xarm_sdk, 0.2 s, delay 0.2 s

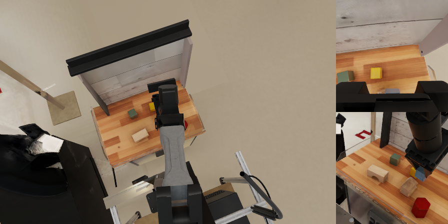R 287 -79 81, 55 -8 -83, -13 -99 1, 26. Camera 56 1 975, 25 -9 -96, -36 -93 0
arm.set_servo_cartesian([287.5, -79.3, 81.0, 179.1, -33.8, -6.7])
arm.set_gripper_position(297)

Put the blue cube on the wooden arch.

arm.set_servo_cartesian([222.8, 29.9, 80.2, 180.0, -30.9, 6.8])
arm.set_gripper_position(0)
